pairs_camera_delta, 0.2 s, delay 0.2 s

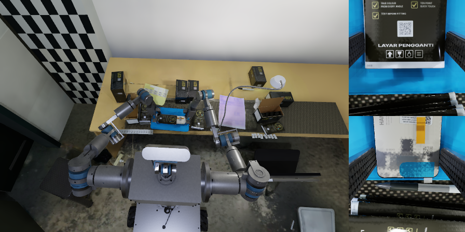R 92 33 1455, -18 46 87, 8 -88 48, 71. L -122 21 1464, 26 48 84, -9 87 -48, 84. Camera 1307, 2 -48 -88

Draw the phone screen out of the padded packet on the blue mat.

R: position x=+0 y=+1 z=+2 grip=+14 | L: position x=+0 y=-2 z=-6 rotation rx=+0.0 ry=+0.0 rz=+0.0 grip=+9
